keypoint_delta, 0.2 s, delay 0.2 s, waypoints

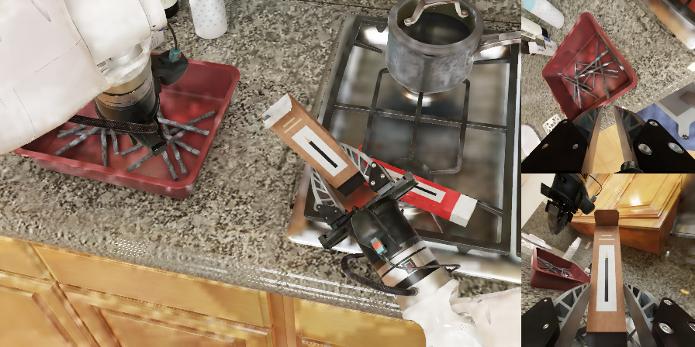R 46 694 545, -51 -26 82, 79 -53 32, 46. L -218 652 577, -14 94 31, 55 33 -76, 16. Camera 839, -6 79 60, 100 7 0

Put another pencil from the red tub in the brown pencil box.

R500500500512492506489507496 L476520516523503487508508488
